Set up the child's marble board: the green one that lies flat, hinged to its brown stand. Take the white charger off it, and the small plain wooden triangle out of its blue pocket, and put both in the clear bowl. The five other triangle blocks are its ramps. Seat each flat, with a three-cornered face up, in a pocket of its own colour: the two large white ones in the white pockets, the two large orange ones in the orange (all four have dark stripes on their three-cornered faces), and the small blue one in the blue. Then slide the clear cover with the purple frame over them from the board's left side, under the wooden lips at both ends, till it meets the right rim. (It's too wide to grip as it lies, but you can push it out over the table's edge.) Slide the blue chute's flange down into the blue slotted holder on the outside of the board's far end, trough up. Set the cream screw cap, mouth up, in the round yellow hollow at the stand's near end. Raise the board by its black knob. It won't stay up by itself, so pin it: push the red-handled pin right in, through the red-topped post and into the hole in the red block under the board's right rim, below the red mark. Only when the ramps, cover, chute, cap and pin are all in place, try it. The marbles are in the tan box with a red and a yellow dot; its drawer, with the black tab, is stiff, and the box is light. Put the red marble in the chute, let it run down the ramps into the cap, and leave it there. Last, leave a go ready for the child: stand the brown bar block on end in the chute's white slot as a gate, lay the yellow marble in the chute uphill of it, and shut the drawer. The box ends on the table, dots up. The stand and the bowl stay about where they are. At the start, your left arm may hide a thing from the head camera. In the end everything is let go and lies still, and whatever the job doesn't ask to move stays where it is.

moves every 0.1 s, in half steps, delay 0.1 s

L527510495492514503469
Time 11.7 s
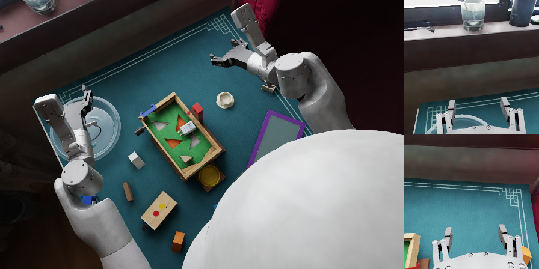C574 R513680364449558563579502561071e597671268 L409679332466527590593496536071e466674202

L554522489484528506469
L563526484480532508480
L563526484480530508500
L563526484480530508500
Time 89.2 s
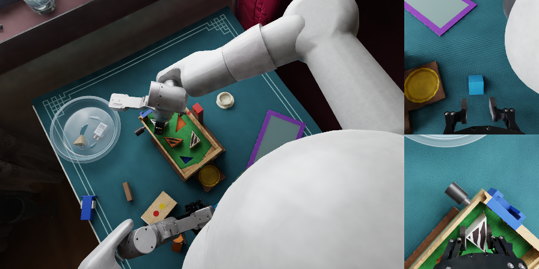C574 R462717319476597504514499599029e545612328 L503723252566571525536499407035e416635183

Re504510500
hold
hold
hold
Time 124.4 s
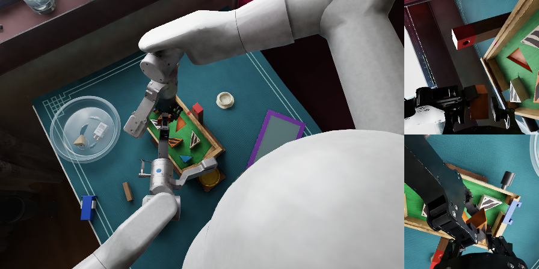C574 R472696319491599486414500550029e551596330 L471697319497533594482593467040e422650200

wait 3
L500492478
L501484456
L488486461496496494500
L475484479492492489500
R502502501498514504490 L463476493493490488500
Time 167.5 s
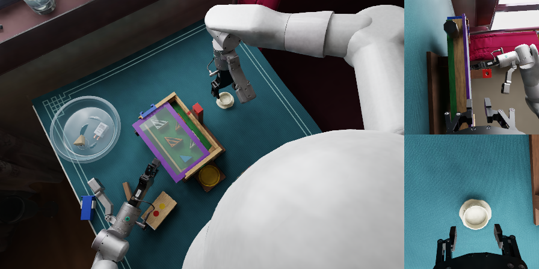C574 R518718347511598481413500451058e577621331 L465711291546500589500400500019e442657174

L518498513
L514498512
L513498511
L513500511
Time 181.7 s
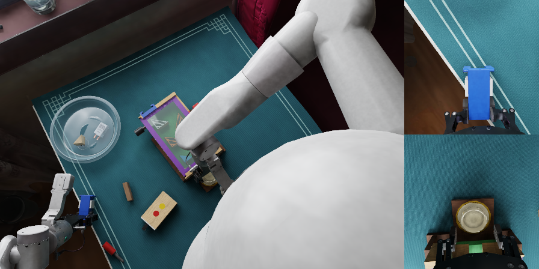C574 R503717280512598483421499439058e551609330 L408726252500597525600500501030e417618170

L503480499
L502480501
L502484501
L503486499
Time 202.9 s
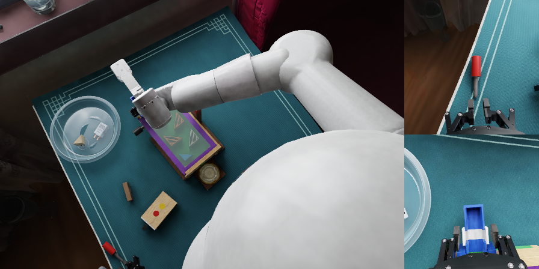C574 R448717338469586539578500562047e543630322 L440723216449577539561500580015e444616143

R497496501
R497496501
R497496501
R497496501
R497496501
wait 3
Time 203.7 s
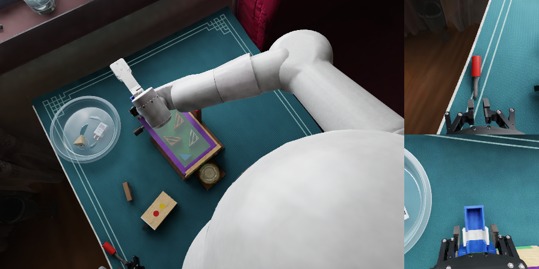C574 R448716338468586539578500562047e543629322 L440723216449577539561500580015e444616143

hold
R500478500 L490512506500504500500
R500456500 L481524511502510501500
R498448504 L474530516501506503500
R500452504 L473532518
R501472503 L482522518
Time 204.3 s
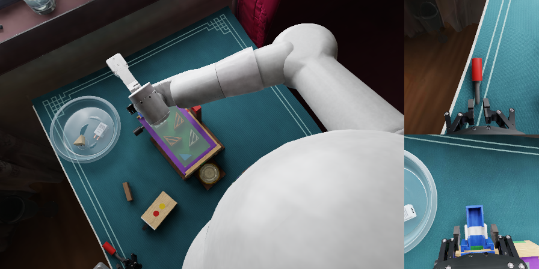C574 R447709337468587539578500562047e544627323 L437728217450577541564500577015e444618144

R500490504 L488514512
L495506506
hold
L501500503500500500486
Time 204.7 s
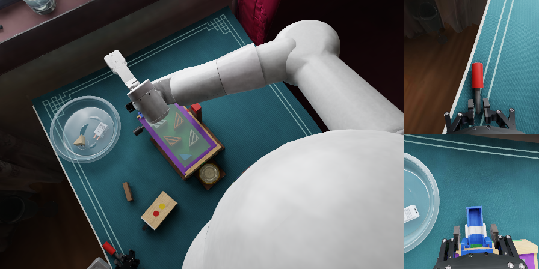C574 R447706338468586539578501562047e544625324 L434731219450576541564500577015e445622144

L501500503500500500486
L499500502500500500494
L499500502502500501495
L499498502502500501495
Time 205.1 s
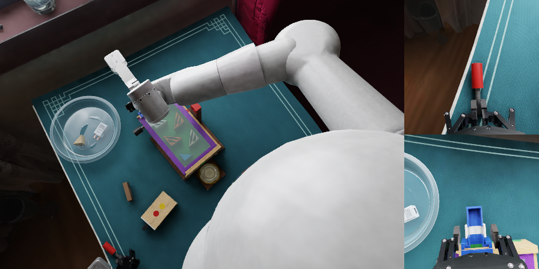C574 R447706338468586539578501562047e544625324 L435731219450576541564500577006e444621144

L499482502e482484505
L499466502
L504470502
L502476501
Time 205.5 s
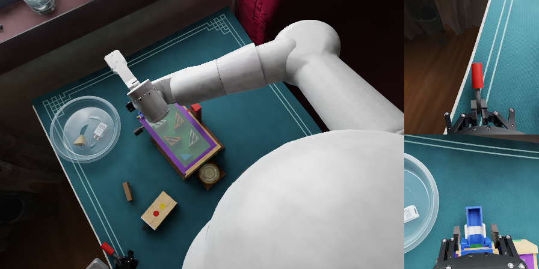C574 R447706338468586539578500562047e544625324 L434727220450576542564500577006e441619145

L500478500
L500480500
L500482500e473484514
L499484502e469486518
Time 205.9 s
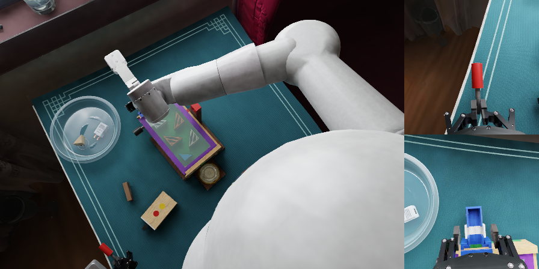C574 R447706338468586539578500562047e544625324 L434723219450576541564500577006e438615146

L504486502
L504484502
L502488501
L499494502e483494512
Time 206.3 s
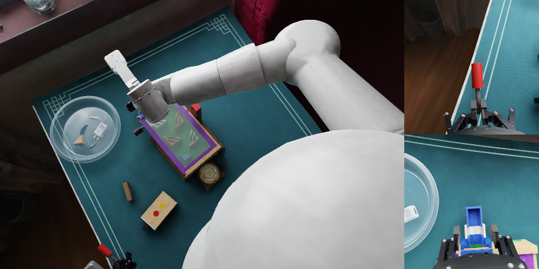C574 R447706338468586539578500562047e544625324 L435720219450576541564500577006e434613149

Le486498511
L500498504
hold
hold
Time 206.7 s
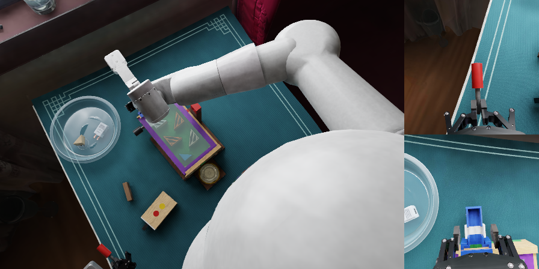C574 R447706338468586539578500562047e545625325 L435719219450576541564500577006e430612152

hold
R507490486491490505485 L509488522506512492495
R516482472483480512485 L519478543512524484495
R519474474480478514490 L522472551514530485495
R520474477480478513500 L525474548512532484495e405460631
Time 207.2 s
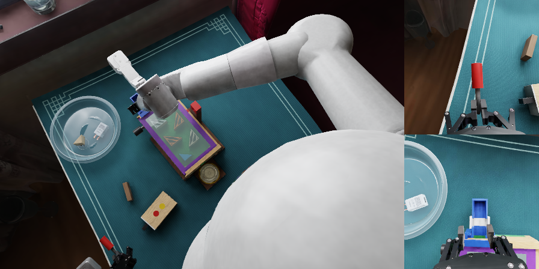C574 R449704333460587528571510569034e551624327 L437716225460576551571490570006e422607160

R519472476482478514500 L528474547513532482495e423460634
R519474474482476514500e564502511 L522472551514532485495
R519474474480476513500e561504508 L520472550514530485495
R522480469478478514500 L521472548514530485495
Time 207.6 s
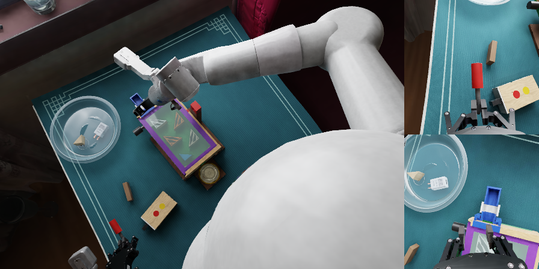C574 R452698327449586507556527579033e564622331 L442711236483574565582473551006e409599183

R521480470480478513500 L519474547514530485495e498458526
R523478471480478513500 L517474548514530485495e506460496
R520476472480478513500 L509470554515526487495
R521476475480478513500 L512470553515528487495
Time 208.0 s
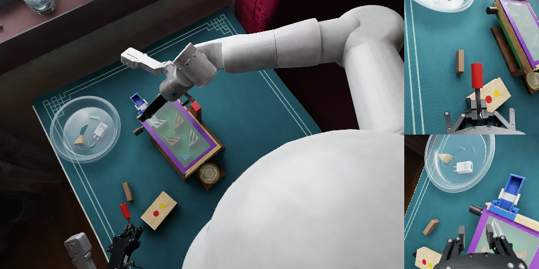C574 R456694320441579484538544581033e573621331 L448705245508567573586458529006e407592190

R519476474480478513500 L517470551516530486495e506484487
R519478474482478514500 L515472552516528486495e509494469
R518478473482478514500 L511470554519524485495
R520480472480478513500 L514470554519526485495
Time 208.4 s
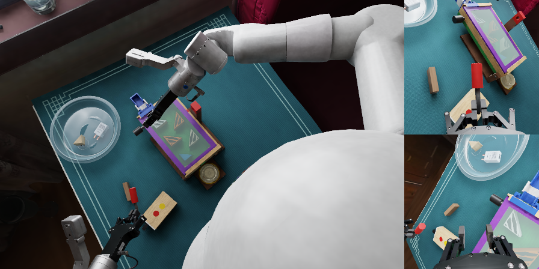C574 R460688313438569463518558579033e578621332 L453699255532557576583445506006e408589189

R520480472479478512500 L515472552516528486495
R521482470480478510500 L516472550514528485500
R521482470481478511500 L516472550514526485500e515566438
R520482468480476513500e493514496 L517474548517526484500e500556487
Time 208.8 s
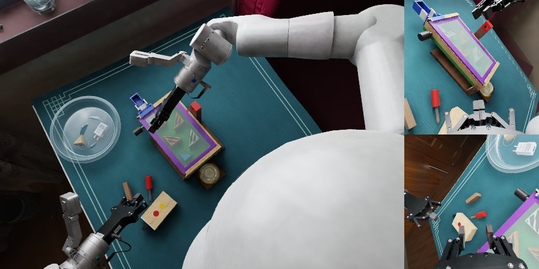C574 R464683307440556443499571571033e579621331 L458693265555543571574436481000e409594184

R500500500500500500500 L500500500500500500500
R500500500500500500500 L500500500500500500500
R509488487495490506500 L495474529512494493500
L505504504501508503500
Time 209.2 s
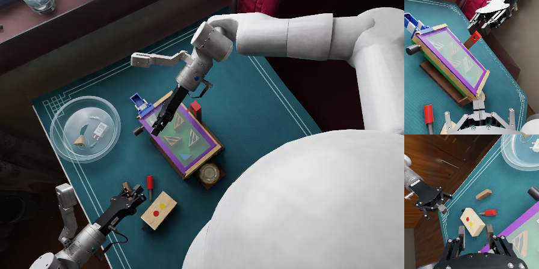C574 R466681305442551436492574567033e579622331 L458689270560536572570434474000e411601178

L503506495
Le504508487
Le504508487
hold
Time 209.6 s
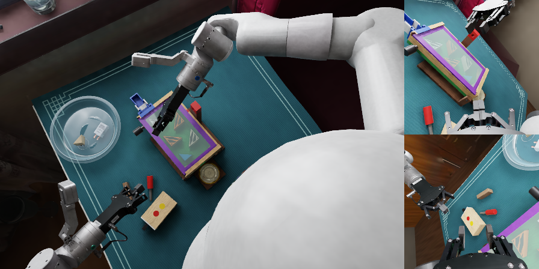C574 R466681305443551436491574567033e579622331 L458689270561536571570434473000e409599182

hold
hold
L499500497e501500498
L500498496503504504500e503500495
L501494494506506505500e504500491
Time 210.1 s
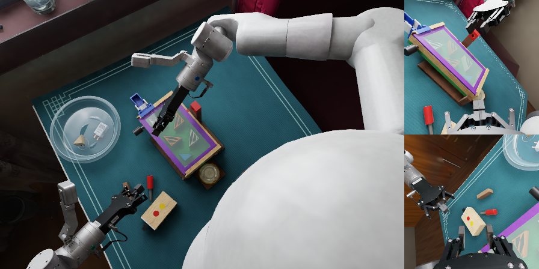C574 R466681305443551436491574567033e579622331 L458689270561536570570434473000e409599181

L500492491508506506500e505500485
L501490489511510510500e507500481
L503488488514512512500e509502478
L507486486516514512500e511504474
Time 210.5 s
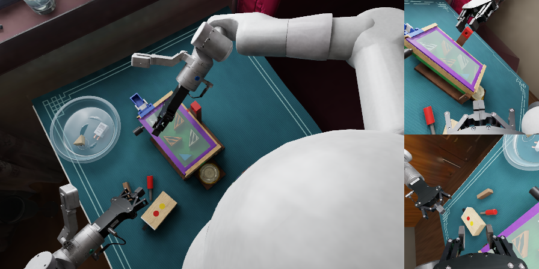C574 R466681305443551436491574567033e579622331 L459688267564535568572441463000e410600178

L513486482518516513500e514508471
L519484485522518515500e514514471
L528486485523522516500e513520473
L534488485526526515500e514526476
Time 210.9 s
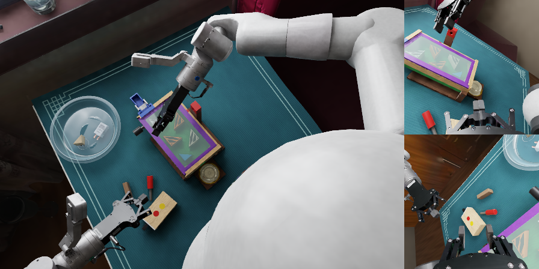C574 R466681305443551436491574567033e579622331 L463686263569534564571455446000e413602172

L541490484526528515500e513534478
L545494486528530516500e512538484
L554498482531534515500e511544487
L558500486532538516500e508548497
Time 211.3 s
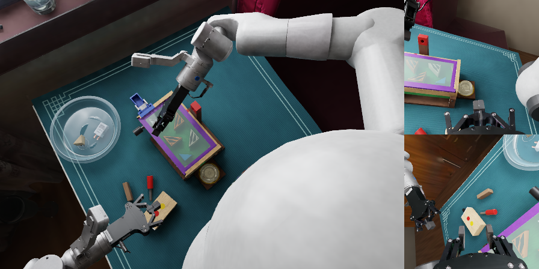C574 R466681305443551436491574567033e579622331 L472686258579532553561476424000e416609168

L559506489533542518500e504550506
L562510488534544521500e502552514
L559514489534548521500e499552524
L554520489536550522500e494550535
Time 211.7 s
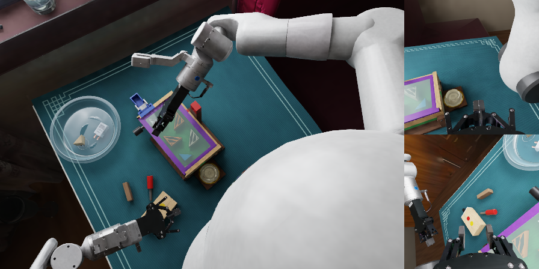C574 R466681305443551436491574567033e579622331 L485689253588534533534503406000e417619170

L546528493536552527500e491546545
L535532493534554530500e488540552
L522536495538556532500e487534558
L507542499537558534500e484526564
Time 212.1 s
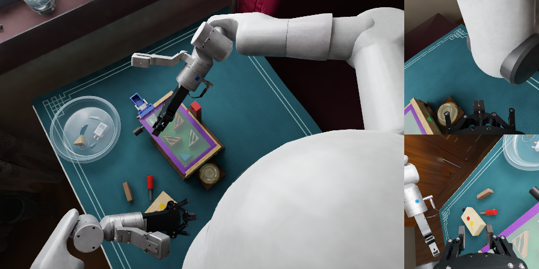C574 R466681305443551436491574567033e579622331 L494697250587548508491531405000e415628179

L493544505533558536500e483516572
L475544515534554539500e483506572
L461544521533554541500e484496570
L449540526530552544500e483490572
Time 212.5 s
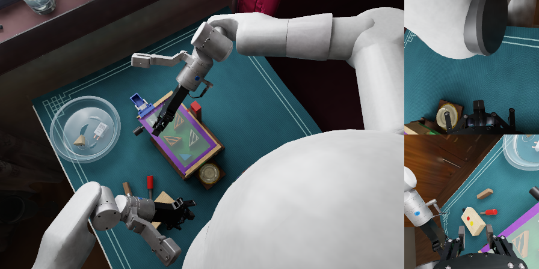C574 R466681305443551436491574567033e579622331 L489709251565575488439542433000e411631194

L438532536528548543500e484482568
L431524542526546542500e486476565
L428518547525542541500e489472559
L427510549524538538500e490470553
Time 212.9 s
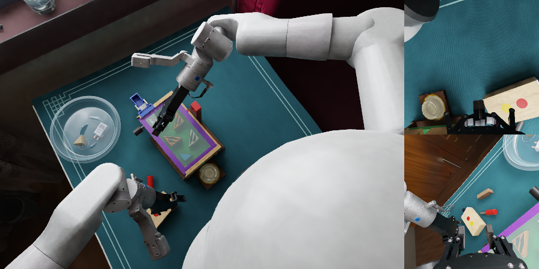C574 R466681305443551436491574567033e579622331 L476715258538592487413530461000e409628206

L430502548520534537500e493468546
L436496544517528533500e494470539
L446492543515524528500e496472531
L455492533512518521500e497476525
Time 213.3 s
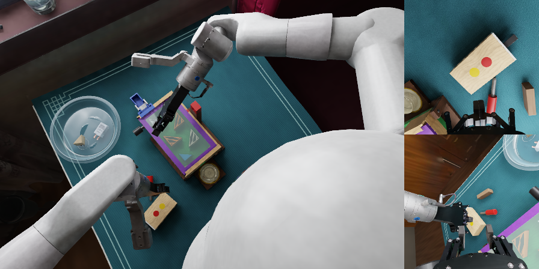C574 R466681305443551436491574567033e579622331 L462716267511599495402510486000e408622215

L468492524508514515500e498482517
L482494514505508509500e499490511
L493496505e500496504
hold
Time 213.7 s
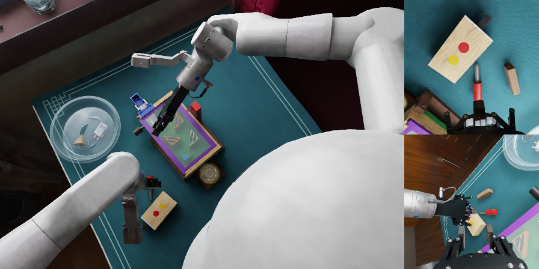C574 R466681305443551436491574567033e579622331 L456715271502600499400501494000e407619218

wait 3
L497510501499500502528
L497522501498500504528
L501530498498500504521
L502530496
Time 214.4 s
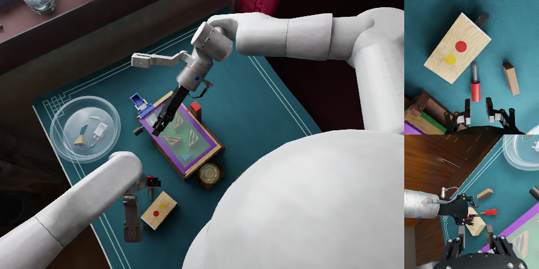C574 R466681305443551436491574567033e579622331 L456717272499600500400499495026e408620220

L502530496499500502500
L502530496e505504518
L503530495499500502500e506502521
L496526500498500504500
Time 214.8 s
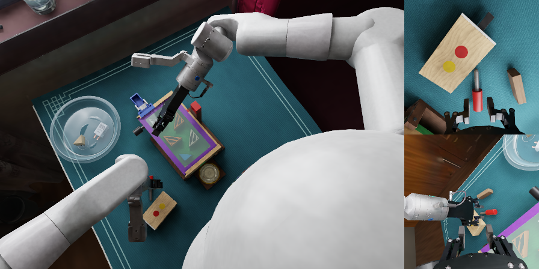C574 R466681305443551436491574567033e579622331 L456723272498600499400498495028e409622222

L500536500
L501548498
L503538495
L503522495
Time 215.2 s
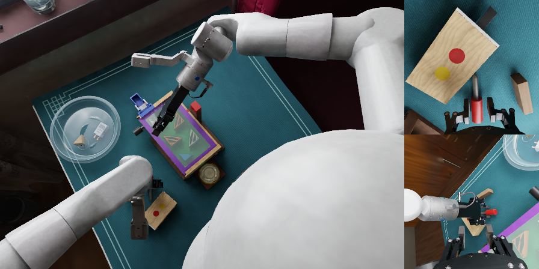C574 R466681305443551436491574567033e579622331 L455730272497600499400497495028e410624225

L502510496
L502506496
L501504498500498500482
L501504498500500500482
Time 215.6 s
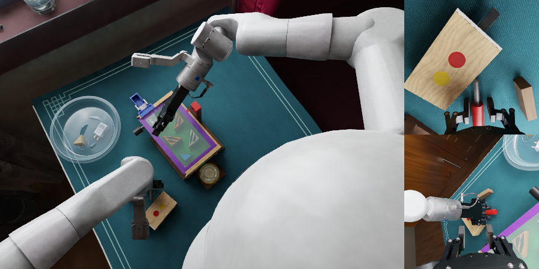C574 R466681305443551436491574567033e579622331 L456732272497600499400497494021e411625225

L501502498500500500488
L502502496498500499492
L502502496498500499492
L501502498500500500492
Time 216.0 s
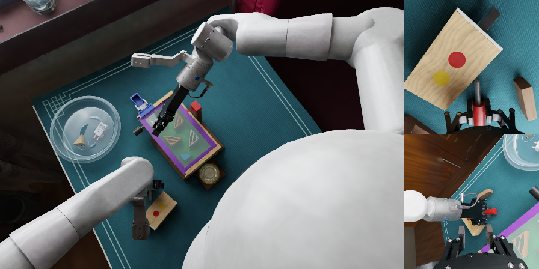C574 R466681305443551436491574567033e579622331 L456732272497600499400496495018e411625225

L501482498
L501462498
L501446503
L500440504
L499462506
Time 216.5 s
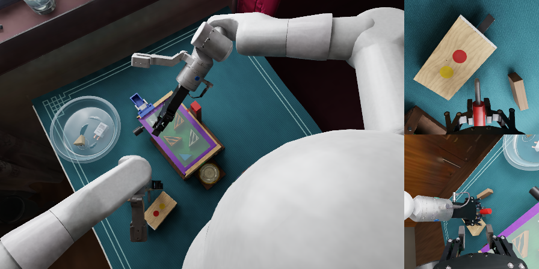C574 R466681305443551436491574567033e579622331 L456724271496600498400496495018e409622224

L499488506
hold
hold
R502498496503492508500 L508474511506510492490
R504494491505484518500 L514450522512520484490
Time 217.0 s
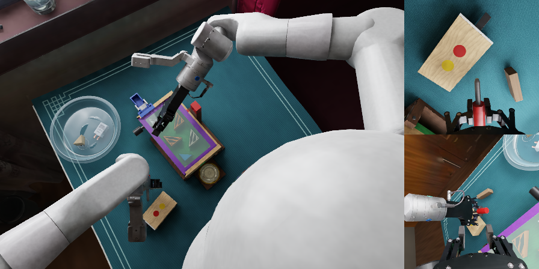C574 R466681305443550435489573567033e578622331 L456720272498600500400498496017e408620222

R504492491504484520500 L510438529515522483490
R504492491506484521500 L511438528515522483490
R504494491506482521500 L511438528518522482490
R504492491506482521500 L511440528517522484490
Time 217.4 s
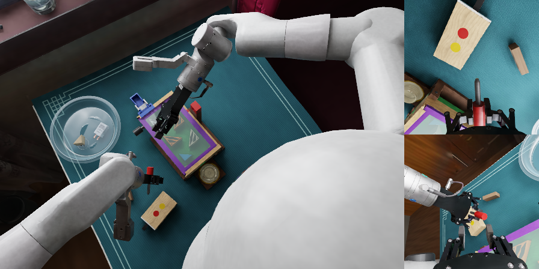C574 R468679302445544429469568567033e578622331 L460708277512599509402511514017e406615215

R504492491506482521500 L512440526515522483490
R504492491506482521500 L511438528516524481490
R502498496503492512500 L503464517509512491490e495470491
R502498496502492510500 L504470515508510493490e496468498
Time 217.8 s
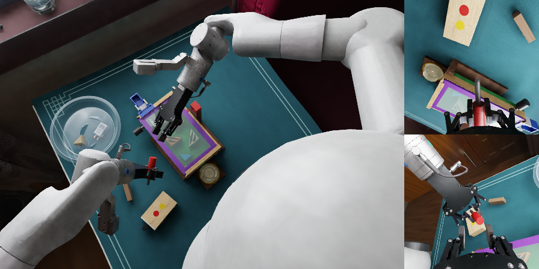C574 R468677300448539424451559564033e576623331 L462696282527595517407520531017e405610208

R504496495503490512500 L508462515510516489490
R503496495503490512500 L504462515509512491490
R502500496502494505500 L499480511504506495490
R502502496500496504500 L500484509504506495490
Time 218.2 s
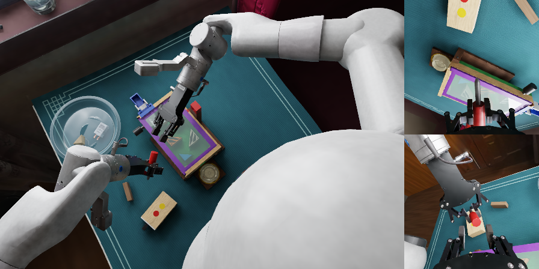C574 R469676299450536421442554562033e575623331 L464690284534592519412524541017e405606208

R502500496501494507500 L502480510505508494490e499474502
R502500496502494505500 L501480512505506494490e499472502
R502500496500496504500 L497484510504504497490
R501500498500496504500 L501486507504504497490
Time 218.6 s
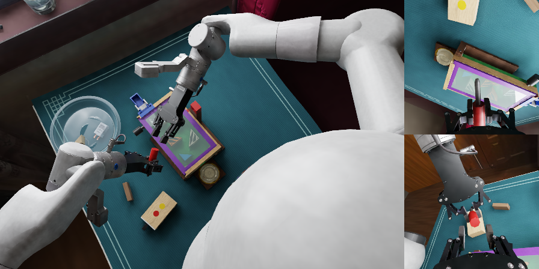C574 R470676298451535420438551560033e574623331 L465687286539590520415526546017e405603207

R503500499502496505500 L501486507504506497490
R501500498 L501486507504504495490
R501500498501498503500 L498488508504504497490
L497494505e500484504
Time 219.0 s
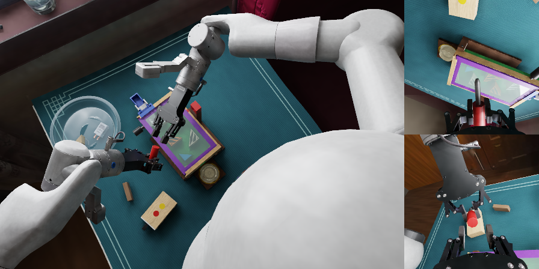C574 R470676298452534419434548558033e573623331 L466684287542588521418527551017e405602207

Re496492503 L498498504e500486504
Re496492503
hold
R498498504
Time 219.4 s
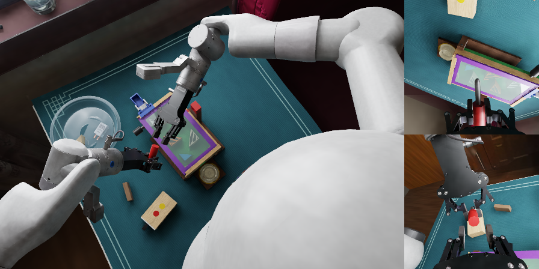C574 R470676297453534419434548558033e573623331 L466684287542588521418527551017e405601208

hold
hold
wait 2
R494504486496502503500
R488508474494504504500
